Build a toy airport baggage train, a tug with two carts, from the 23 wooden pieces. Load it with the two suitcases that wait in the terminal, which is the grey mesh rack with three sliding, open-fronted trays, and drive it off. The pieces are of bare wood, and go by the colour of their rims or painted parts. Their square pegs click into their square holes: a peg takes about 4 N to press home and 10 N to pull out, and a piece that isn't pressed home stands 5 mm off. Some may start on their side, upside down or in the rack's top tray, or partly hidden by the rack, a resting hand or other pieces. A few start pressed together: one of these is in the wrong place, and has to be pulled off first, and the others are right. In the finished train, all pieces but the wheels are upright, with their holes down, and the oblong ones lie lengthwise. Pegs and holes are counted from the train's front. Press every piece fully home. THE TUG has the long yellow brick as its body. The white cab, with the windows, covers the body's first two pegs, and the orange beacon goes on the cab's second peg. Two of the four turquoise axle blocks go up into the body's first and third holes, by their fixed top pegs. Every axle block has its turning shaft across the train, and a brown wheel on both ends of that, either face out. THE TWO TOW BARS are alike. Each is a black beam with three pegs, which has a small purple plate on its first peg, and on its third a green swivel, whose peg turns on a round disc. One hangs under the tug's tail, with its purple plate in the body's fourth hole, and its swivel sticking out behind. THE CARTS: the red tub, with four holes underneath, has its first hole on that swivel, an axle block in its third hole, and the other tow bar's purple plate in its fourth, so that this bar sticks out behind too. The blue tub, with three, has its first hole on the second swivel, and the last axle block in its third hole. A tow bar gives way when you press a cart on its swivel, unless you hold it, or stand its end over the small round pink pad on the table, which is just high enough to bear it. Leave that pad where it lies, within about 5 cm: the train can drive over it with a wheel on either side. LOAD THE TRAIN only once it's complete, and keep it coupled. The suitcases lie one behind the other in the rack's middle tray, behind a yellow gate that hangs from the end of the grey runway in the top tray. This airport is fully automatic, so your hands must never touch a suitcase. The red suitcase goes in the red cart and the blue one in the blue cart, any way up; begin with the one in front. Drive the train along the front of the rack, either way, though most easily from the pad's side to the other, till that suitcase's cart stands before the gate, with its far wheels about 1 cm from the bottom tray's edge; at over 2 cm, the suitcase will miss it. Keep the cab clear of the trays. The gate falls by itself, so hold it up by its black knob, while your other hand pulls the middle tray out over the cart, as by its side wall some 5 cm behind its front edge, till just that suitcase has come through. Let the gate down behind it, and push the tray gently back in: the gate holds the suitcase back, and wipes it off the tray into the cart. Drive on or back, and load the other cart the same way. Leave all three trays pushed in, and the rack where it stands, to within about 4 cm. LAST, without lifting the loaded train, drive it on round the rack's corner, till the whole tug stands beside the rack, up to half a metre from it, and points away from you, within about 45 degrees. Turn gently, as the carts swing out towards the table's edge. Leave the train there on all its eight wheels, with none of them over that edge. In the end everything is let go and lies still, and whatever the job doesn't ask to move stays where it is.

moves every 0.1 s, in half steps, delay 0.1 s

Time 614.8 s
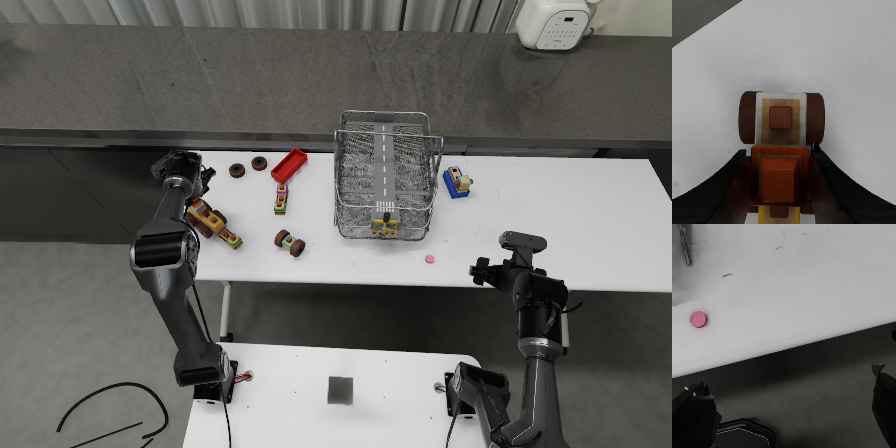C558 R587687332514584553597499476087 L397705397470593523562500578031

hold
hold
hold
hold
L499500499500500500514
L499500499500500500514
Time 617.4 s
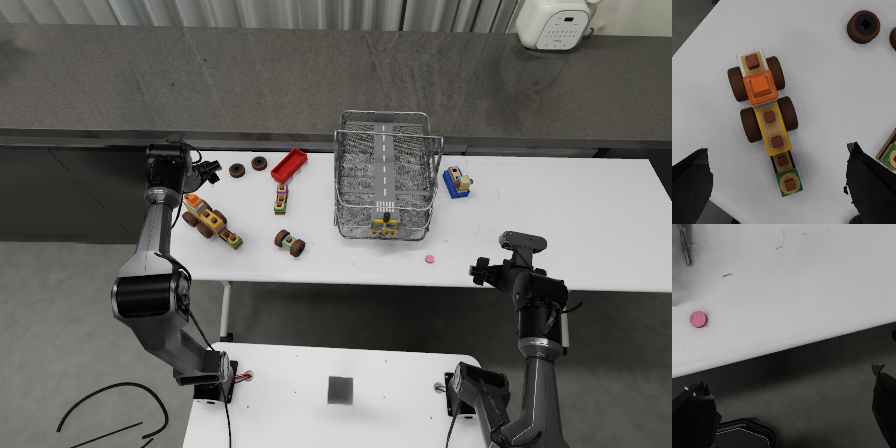C558 R587687332514584553597499476087 L412677385483591539586494551073

L541520553504534496500
L540528563507532496500
L546532571507536496500
L540524563508530494500
L544528567508532494500
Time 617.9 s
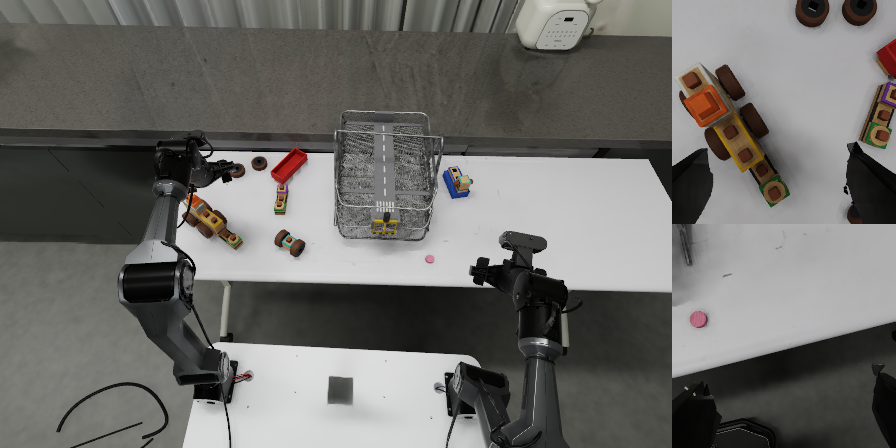C558 R587687332514584553597499476087 L419682393494591541596494527073

L548530571510536493500
L543524563511530494500
L545524565514532494500
L550522572517534494500
L544514564515528493500
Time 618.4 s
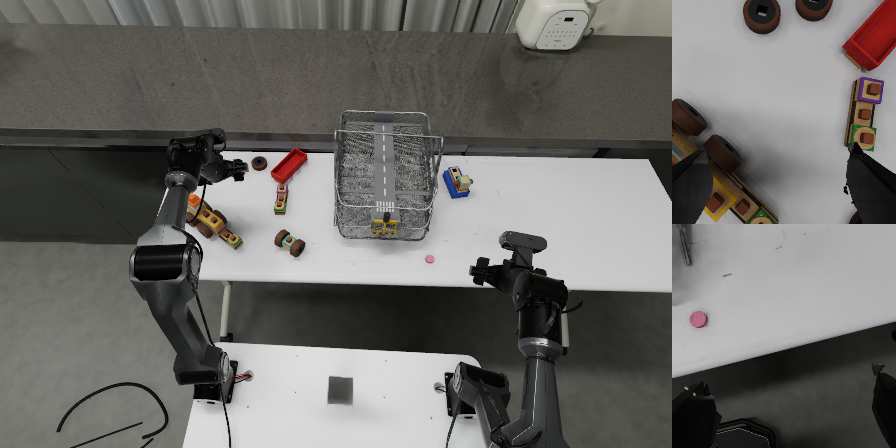C558 R587687332514584553597499476087 L425689403503591541600494506073

L548516565517530494500
L553518569518532492500
L547510561518528492500
L550514564521528492500
L551516568524532492500
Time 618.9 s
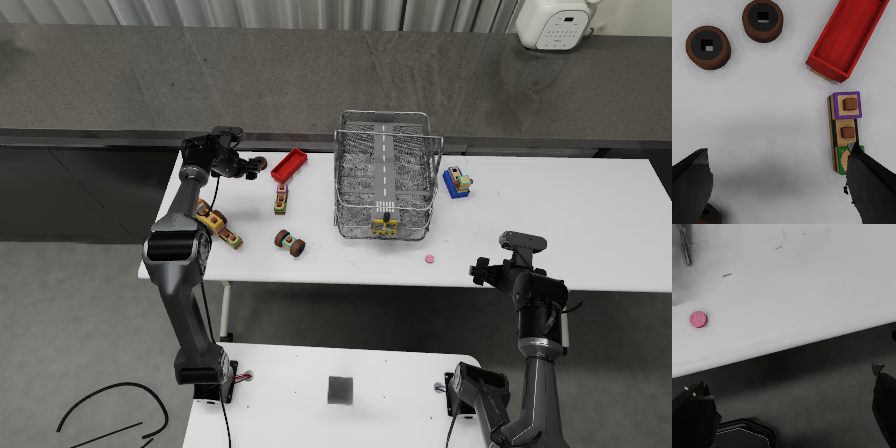C558 R587687332514584553597499476087 L432697413513589543598494483073

L547508561522526491500
L550510561524526492500
L553512567525528494500
L548502560524524492500
L547504555524522492500
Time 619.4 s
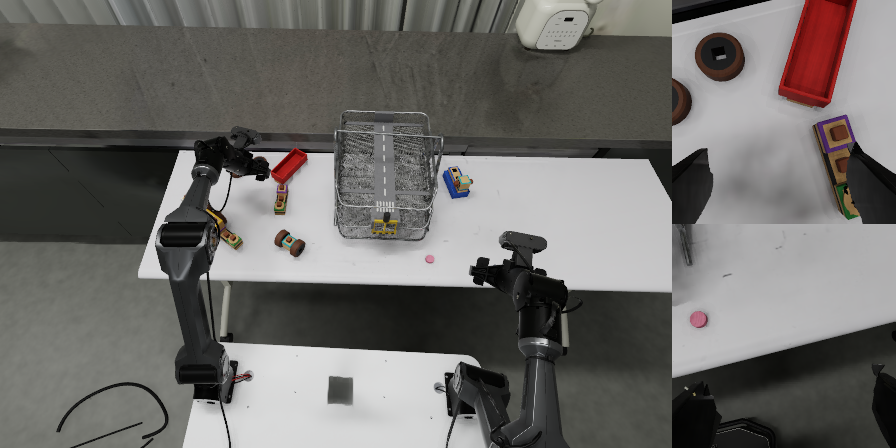C558 R587687332514584553597499476087 L440706423522586545592497462073

L542498551525520491500
L539494551525518491500
L536488546524514490500
L529478536521508490500
L526472533520504491500
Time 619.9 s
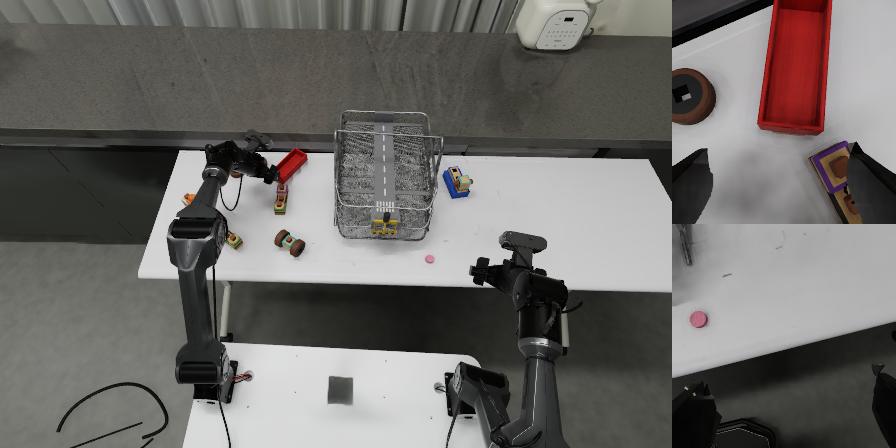C558 R587687332514584553597499476087 L445714429529584547585500447073

L525468532518502490500
L523468531518502490500
L523468531518502490500
L522468529520502488500
L522468529520502488500
